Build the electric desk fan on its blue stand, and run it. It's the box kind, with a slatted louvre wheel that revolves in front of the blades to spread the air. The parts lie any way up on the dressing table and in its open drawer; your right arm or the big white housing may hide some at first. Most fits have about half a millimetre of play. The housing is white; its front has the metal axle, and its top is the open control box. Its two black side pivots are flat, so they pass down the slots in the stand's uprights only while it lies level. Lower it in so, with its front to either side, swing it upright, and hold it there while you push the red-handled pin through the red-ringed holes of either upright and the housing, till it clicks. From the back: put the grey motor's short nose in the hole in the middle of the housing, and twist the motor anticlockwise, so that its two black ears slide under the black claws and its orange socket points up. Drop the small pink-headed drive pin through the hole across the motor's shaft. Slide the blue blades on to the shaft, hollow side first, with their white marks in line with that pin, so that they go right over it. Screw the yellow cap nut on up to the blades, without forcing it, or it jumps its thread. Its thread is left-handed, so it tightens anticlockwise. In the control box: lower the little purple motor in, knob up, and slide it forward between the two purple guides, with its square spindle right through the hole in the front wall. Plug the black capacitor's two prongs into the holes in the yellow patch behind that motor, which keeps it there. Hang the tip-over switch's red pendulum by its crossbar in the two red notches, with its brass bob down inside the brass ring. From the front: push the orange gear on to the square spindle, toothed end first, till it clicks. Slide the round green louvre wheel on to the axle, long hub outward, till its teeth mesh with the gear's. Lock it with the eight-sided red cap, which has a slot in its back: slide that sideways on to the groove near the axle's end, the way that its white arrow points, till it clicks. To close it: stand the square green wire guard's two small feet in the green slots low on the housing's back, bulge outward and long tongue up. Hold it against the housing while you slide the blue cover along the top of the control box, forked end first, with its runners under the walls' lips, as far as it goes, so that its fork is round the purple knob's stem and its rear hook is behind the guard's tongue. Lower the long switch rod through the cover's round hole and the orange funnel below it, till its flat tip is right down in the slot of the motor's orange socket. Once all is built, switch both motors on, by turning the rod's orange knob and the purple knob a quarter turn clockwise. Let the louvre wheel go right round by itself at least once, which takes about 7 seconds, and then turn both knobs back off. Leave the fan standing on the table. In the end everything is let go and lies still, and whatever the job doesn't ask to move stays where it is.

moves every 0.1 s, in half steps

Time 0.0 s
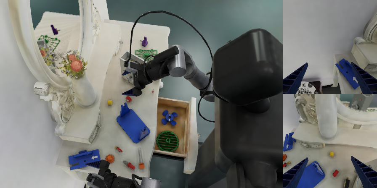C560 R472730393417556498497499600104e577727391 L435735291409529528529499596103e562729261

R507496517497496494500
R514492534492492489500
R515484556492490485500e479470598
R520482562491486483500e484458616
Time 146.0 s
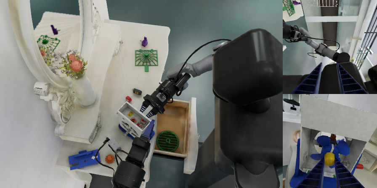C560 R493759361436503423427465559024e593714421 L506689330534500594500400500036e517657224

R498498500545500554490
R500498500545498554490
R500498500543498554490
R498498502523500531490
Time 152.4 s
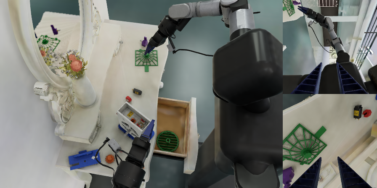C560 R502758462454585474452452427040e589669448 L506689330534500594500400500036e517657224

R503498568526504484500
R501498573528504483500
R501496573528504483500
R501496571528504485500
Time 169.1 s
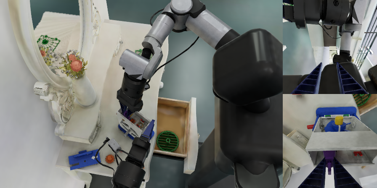C560 R478735355483597482578502437018e531654424 L506689330534500594500400500036e517657224

hold
hold
hold
hold
R500500500498500500522
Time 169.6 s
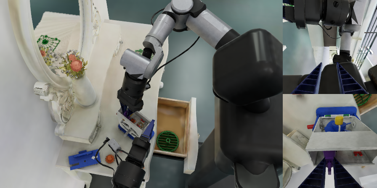C560 R478735356482597481578502437020e532654424 L506689330534500594500400500036e517657224

R500500500498500500522
R500500502500498500516
hold
hold
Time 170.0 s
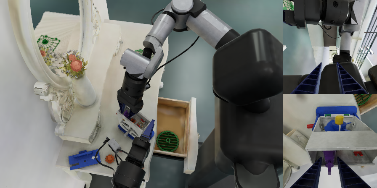C560 R478735355482596480578502438038e532654425 L506689330534500594500400500036e517657224

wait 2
R505480505
R507460509
R507446507498504500500
R507444507496510501500
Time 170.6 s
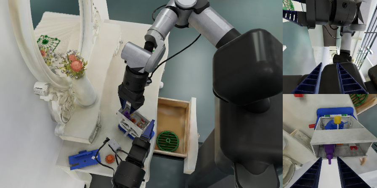C560 R480727357482596480576500435038e535651427 L506689330534500594500400500036e517657224

R498460502486518502500
R493474495476524504500
R493486495472526502500
R493488493472526502500
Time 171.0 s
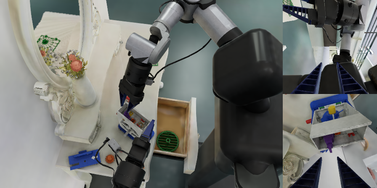C560 R478721357475591467563489423038e541650433 L506689330534500594500400500036e517657224

R493492495472524500500
R491492495472522500500
R491492497471524498500
R493492495471524498500
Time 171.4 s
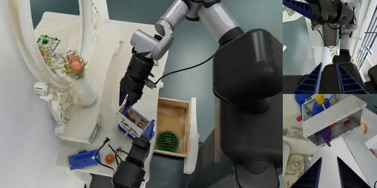C560 R475720356469584455550474418038e547651437 L506689330534500594500400500036e517657224

R493492497469522497500
R493494497469522495500
R492496501471522495500
R494496499471522495500
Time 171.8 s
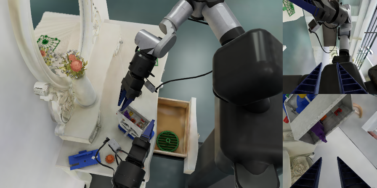C560 R473717355461571442533452419038e553654441 L506689330534500594500400500036e517657224

R492496501470522493500
R494498501470520493500
R493498505470522491500
R495500507470522491500
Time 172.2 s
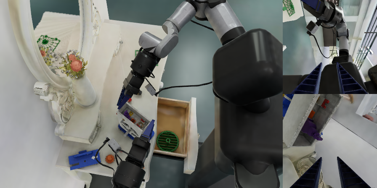C560 R471716356454559434517433428038e557657443 L506689330534500594500400500036e517657224

R495500509470522491500
R497502509470522489500
R498502512470522489500
R498504514472522488500
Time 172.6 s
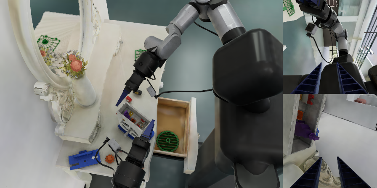C560 R470716358448549430502419442038e560660444 L506689330534500594500400500036e517657224

R499508518474524488500
R501508520474524488500
R504512524473524486500
R504512526473524486500
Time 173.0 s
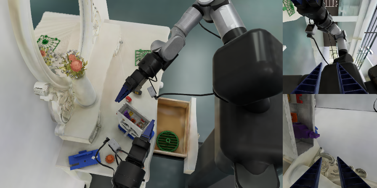C560 R469718363438539432483409463038e565663446 L506689330534500594500400500036e517657224

R505514530474526488500
R507516531476526488500
R510520535478528487500
R512524537478528487500
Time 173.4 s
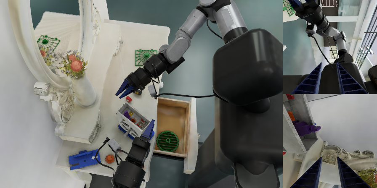C560 R470721371427533440470406485038e570665447 L506689330534500594500400500036e517657224

R514528536478528489500
R512526539478530491500
R516530536476530492500
R516532536476530492500
